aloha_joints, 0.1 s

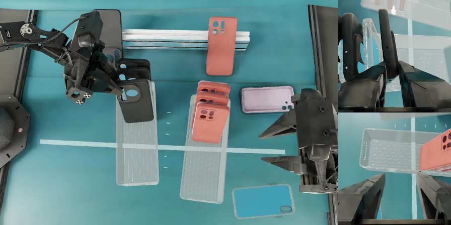R joints 24 -40 37 -16 56 28, -63 -191 270, -2 65 -76, 100 0 -3, 34. L joints 32 -14 44 -62 42 65, 81 106 164, -24 -73 -64, -94 1 34, 10. Camera -158 -31 790, 28 3 -96, 4 -100 -2
[0.562, -0.253, 0.767, -1.080, 0.730, 1.135, 0.15, 0.412, -0.698, 0.640, -0.274, 0.973, 0.488, 0.49]

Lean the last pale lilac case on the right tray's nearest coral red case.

[0.542, -0.231, 0.782, -1.112, 0.721, 1.171, 0.00, 0.411, -0.683, 0.654, -0.299, 0.972, 0.498, 0.50]
